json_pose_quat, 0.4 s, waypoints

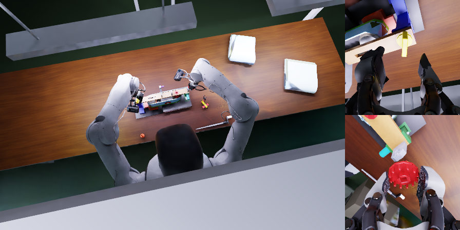R 508 -194 226, 3 10 -99, 81 -59 -3, 44. L 506 171 214, 0 0 -100, 33 94 0, 49. Camera 63 16 1425, 23 -4 -97, -20 -98 -1
{"right": {"position": [0.508, -0.194, 0.226], "rotation": [0.038, -0.890, -0.453, -0.038], "gripper": 0.044}, "left": {"position": [0.506, 0.171, 0.214], "rotation": [0.000, 0.169, 0.986, 0.000], "gripper": 0.049}}

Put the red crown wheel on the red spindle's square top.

{"right": {"position": [0.511, -0.106, 0.219], "rotation": [0.002, -0.766, -0.643, -0.007], "gripper": 0.029}, "left": {"rotation": [0.000, 0.168, 0.986, -0.001], "gripper": 0.050}}
